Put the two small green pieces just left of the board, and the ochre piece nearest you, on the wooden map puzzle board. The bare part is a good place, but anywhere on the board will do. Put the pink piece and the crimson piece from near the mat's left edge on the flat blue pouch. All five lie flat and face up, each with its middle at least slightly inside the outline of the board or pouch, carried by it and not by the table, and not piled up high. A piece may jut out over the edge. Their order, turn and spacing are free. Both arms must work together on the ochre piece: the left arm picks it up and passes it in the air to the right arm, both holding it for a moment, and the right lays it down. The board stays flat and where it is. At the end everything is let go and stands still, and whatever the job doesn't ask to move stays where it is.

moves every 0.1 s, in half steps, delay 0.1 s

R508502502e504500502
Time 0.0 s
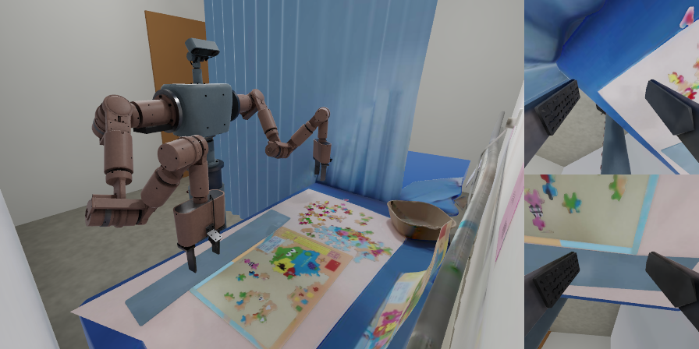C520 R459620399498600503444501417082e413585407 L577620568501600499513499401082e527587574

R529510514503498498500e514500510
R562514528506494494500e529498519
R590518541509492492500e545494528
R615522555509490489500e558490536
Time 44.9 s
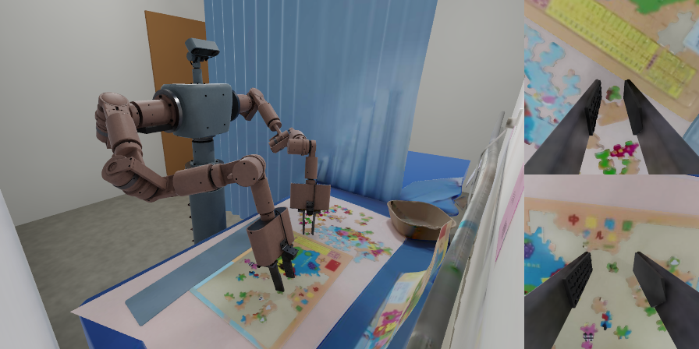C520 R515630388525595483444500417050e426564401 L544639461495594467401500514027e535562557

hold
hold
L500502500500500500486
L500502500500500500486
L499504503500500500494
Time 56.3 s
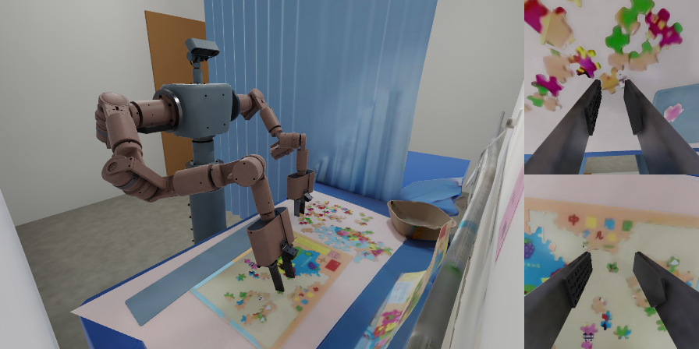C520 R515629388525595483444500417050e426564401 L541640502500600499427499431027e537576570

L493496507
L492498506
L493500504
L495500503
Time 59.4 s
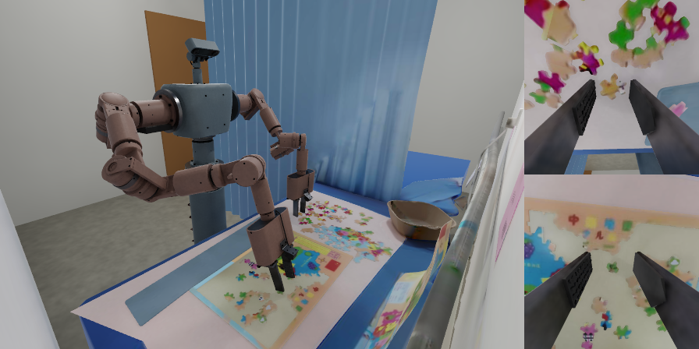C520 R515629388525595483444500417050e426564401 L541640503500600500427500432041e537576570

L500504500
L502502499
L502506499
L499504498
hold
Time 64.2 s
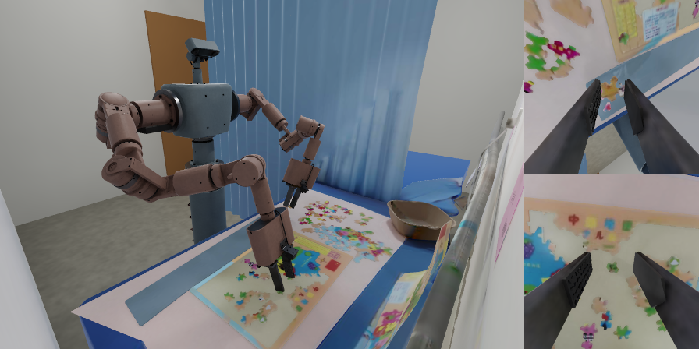C520 R515629388525595483444500417050e425564401 L527622486464591478422458453028e548564571

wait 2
R507500507499494498500e497502499
R529500529495480489500e492510498
R554498562493462478500e482520498
R564496606490446471500e473530499
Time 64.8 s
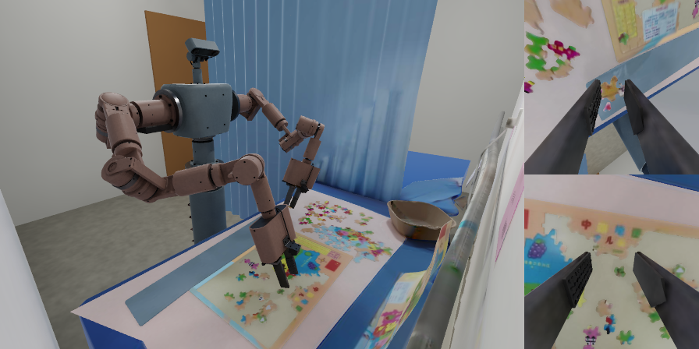C520 R523628397539591485462501408050e423567401 L527622486464591478422458454028e548564571

R563490651491436465500e468534500
R549484694493428461500e464538500
R519476728498424458500e460538501
R484466745504426459500e457536500
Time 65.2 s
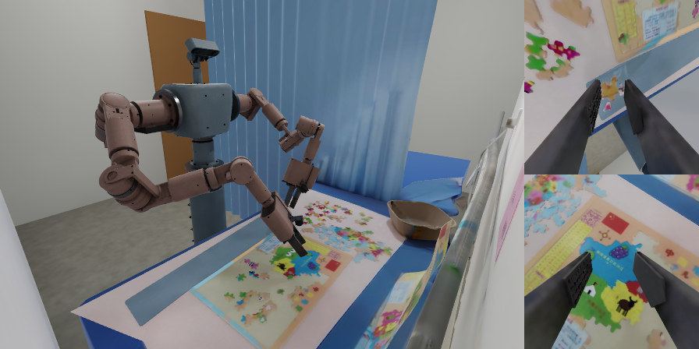C520 R533624433564577505508500400050e417573401 L527622486464591478422458454028e548564571

R456458735507436464500e462532501
R439454707510446469500e468526502
R439456659512458475500e474520501
R458474591508476487500e483512500
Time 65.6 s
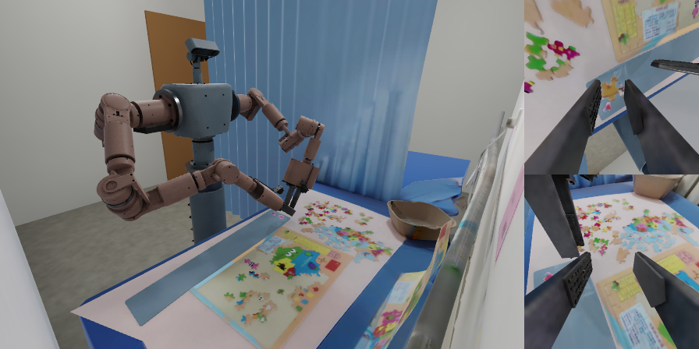C520 R522614476571559538548499412050e410578401 L527622486464591478422458454028e548564571

R480492535502492496500e493504500
R494500506
hold
hold
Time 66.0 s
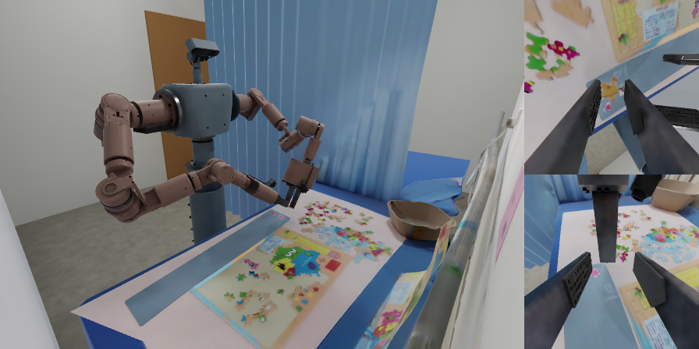C520 R520613481571557541551499414050e409579401 L527622486464591478422458454028e548564571

hold
R507504507e507494500
R520514523503500501500e529480500
R533526535e550462500
R538534535e560450500
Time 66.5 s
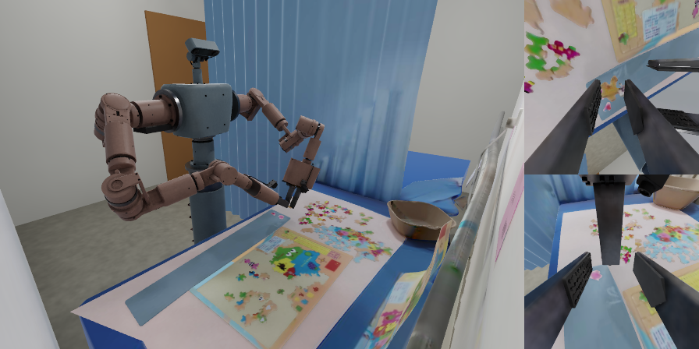C520 R524618486570557542550502414050e415574401 L527622486464591478422458454027e548564571

R534534525e557450502
R522520512e537464501
R508510504e517484500
hold
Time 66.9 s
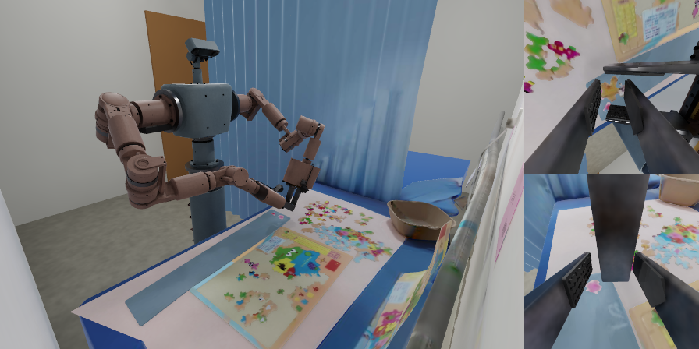C520 R528622488570557542551500414050e422568401 L527622486464591478422458454027e548564571

hold
hold
hold
R502500499497500499487
R504498499497500499487
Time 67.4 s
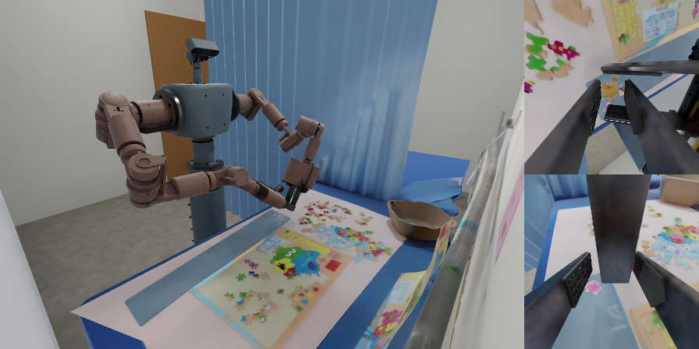C520 R528622488571557542551500414043e422568401 L527622486464591478422458454027e548564571

R504498502500500500495
R503498501500500500488
R502500499500500500488
R500500500500500500494
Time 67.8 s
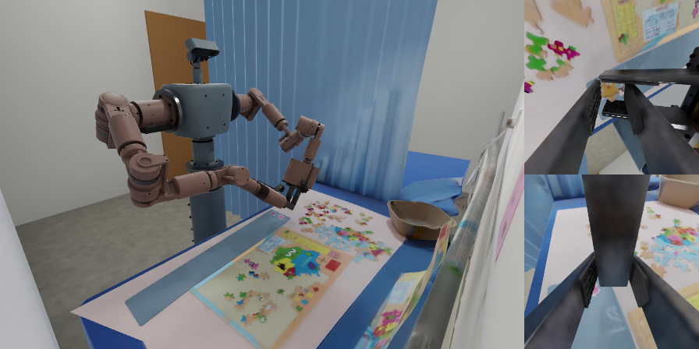C520 R529622488571557542551500414031e423568402 L527622486464591478422458454027e548564571

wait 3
R500500500500500500506
hold
L500502500500500500514
L500502500500500500514
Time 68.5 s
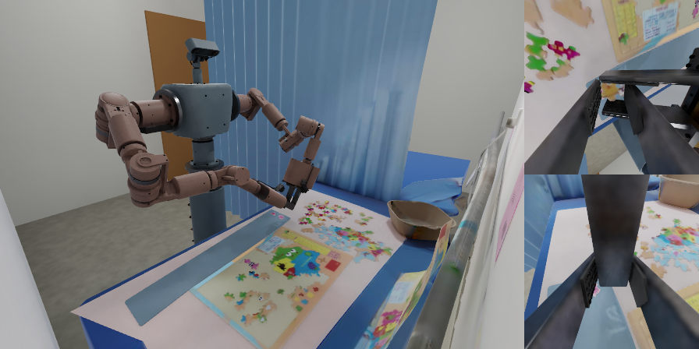C520 R529622488571557542551500414031e423568402 L527622486464591478422458454038e548564571

L500500500500500500505
hold
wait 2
L504492502
L507484503
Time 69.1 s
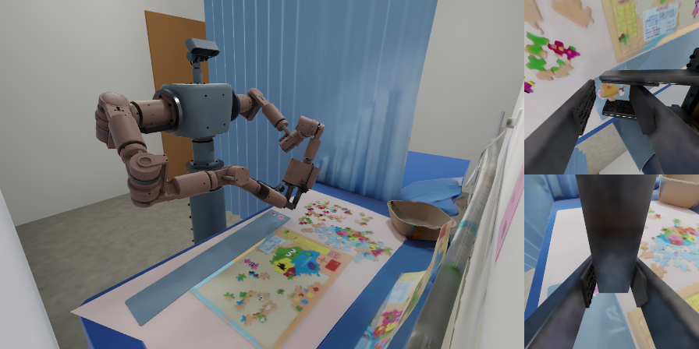C520 R529622488571557542551500414031e423568402 L527622487464591478422458454041e548563572

L509476503
L511474505
L508482504
L508482504
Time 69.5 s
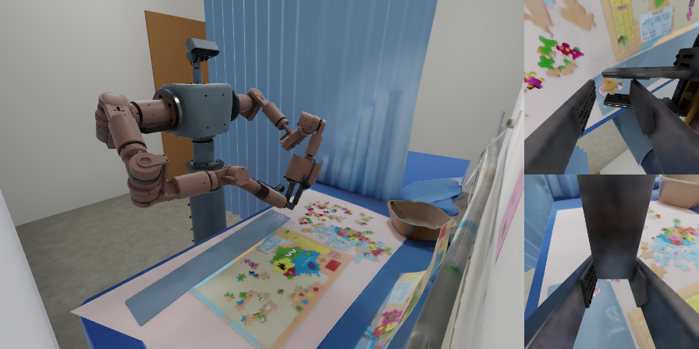C520 R529622488571557542551500414031e423568402 L529618487464591478422458454041e549561572

L509476506
L508480504
L504492502
hold
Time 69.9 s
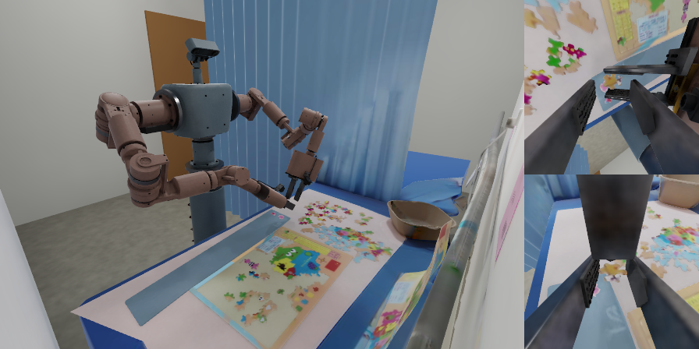C520 R529622488571557542551500414031e422568402 L530614488464591478422458454041e550560572

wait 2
R508500487501504497500e491512501
R530504448507520493500e465544505
R546516392511538488500e433576511
R540536341508550487500e409592518
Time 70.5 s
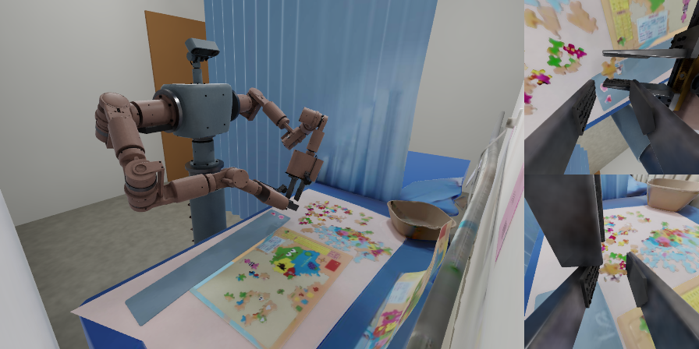C520 R535621477579551534539501408031e415575403 L530614488464591478422458454041e550560572

R517554310503552491500e399588522
R492562317498546494500e408570521
R482550377497530499500e438542515
R487526448498512501500e473516506
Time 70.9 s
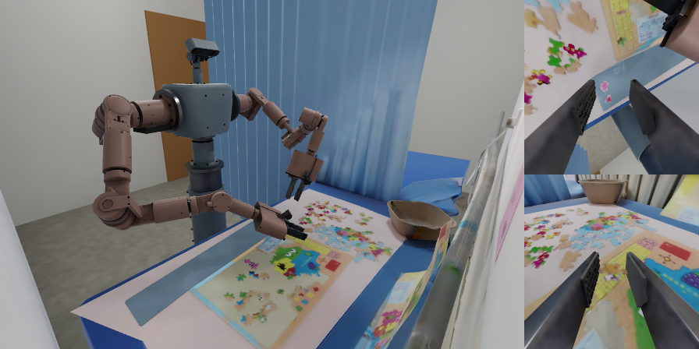C520 R536633442588547506508499400031e401589406 L530614488464591478422458454041e550560572

R494508492
hold
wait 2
R500508500
R500514500
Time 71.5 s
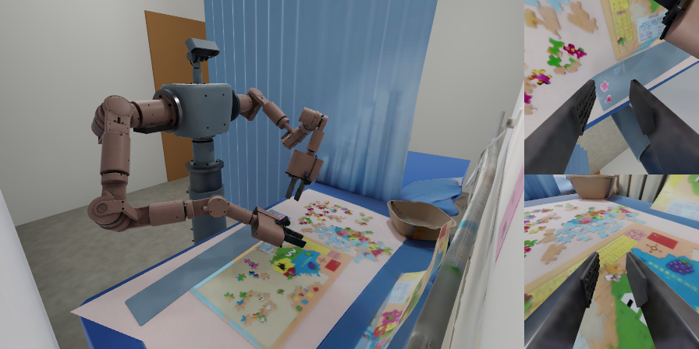C520 R536633441588547506507500400031e398590407 L530614488464591478422458454041e550560572

R500510500
R500506500
R500502500500500500514
R500502500500500500514
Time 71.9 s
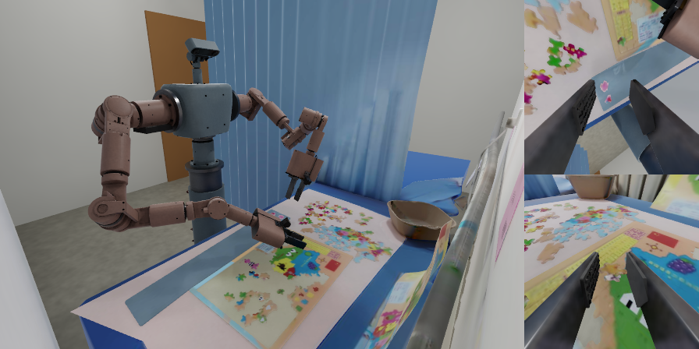C520 R536634441588547506507500400038e398591407 L530614488464591478422458454041e550560572

R500502500500500500506
hold
hold
hold
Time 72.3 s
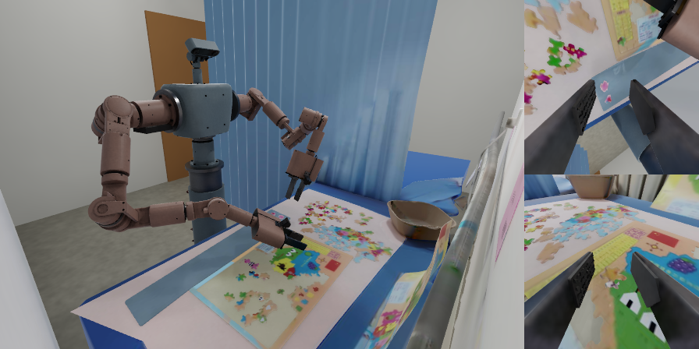C520 R536635441588547506507500400044e398591407 L530614488464591478422458454041e550560572

R500490500
R500480500
R500474500500500500506
R499472498500500500506
R501470497
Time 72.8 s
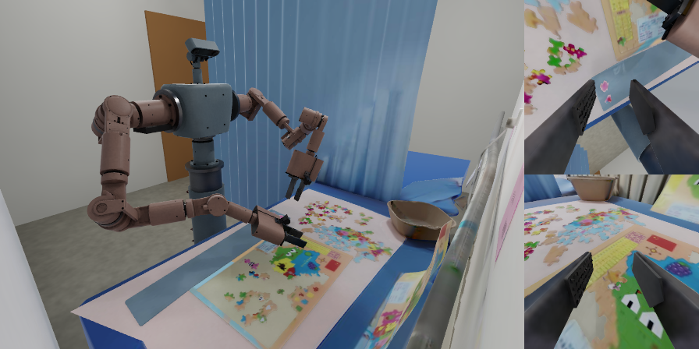C520 R535631442588547506507499400049e398590406 L530614488464591478422458454041e550560572

R502470499
R502472499
R500484500
R499496498
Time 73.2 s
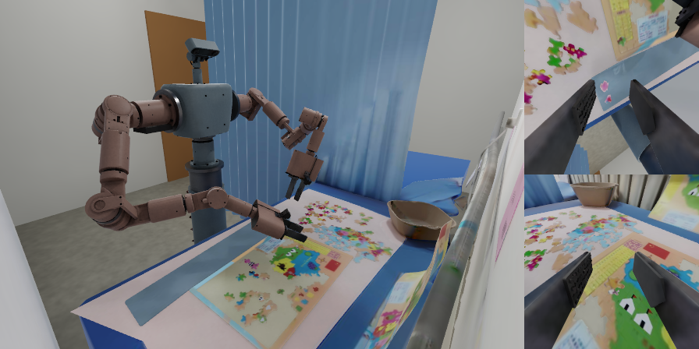C520 R536625442588547506507499400049e399588405 L530614488464591478422458454041e550560572

hold
hold
hold
hold
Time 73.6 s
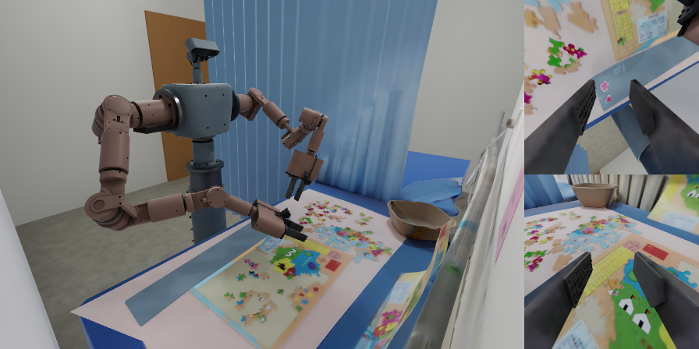C520 R535625441588547506507499400049e399588405 L530614488464591478422458454041e550560572

hold
hold
hold
hold
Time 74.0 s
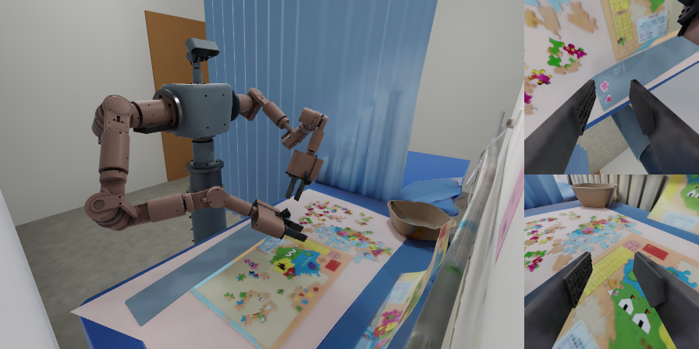C520 R535625441588547506507499400049e399588405 L530614488464591478422458454041e550560572

hold
hold
hold
hold
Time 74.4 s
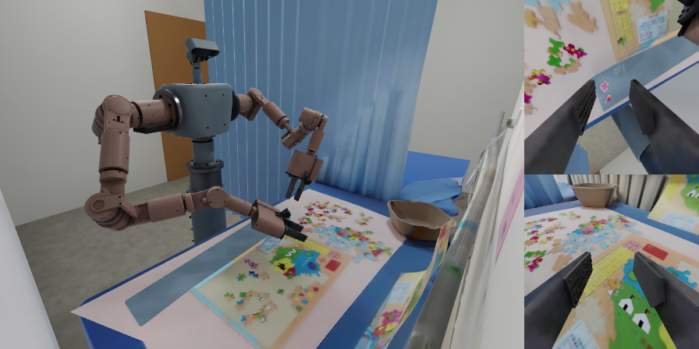C520 R535625441588547506507499400049e399588405 L530614488464591478422458454041e550560572

done
